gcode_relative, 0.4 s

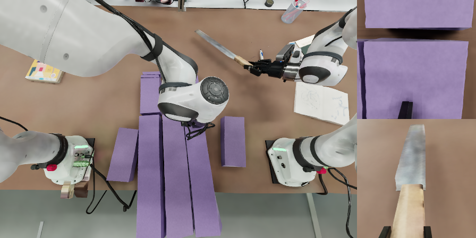R 458 -365 82, 54 68 -50, 71 -69 -17, 35. L 119 -62 74, 1 0 -100, 12 -99 0, 0. Camera -29 15 695, 28 -1 -96, 1 -100 1

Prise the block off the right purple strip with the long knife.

T1 G91 G1 X-0.1 Y-0.2 Z31.6 A9.3 B12.2 C12.5 S0.0
T2 G91 G1 X0.0 Y0.0 Z0.0 A0.0 B0.0 C0.0 S0.1
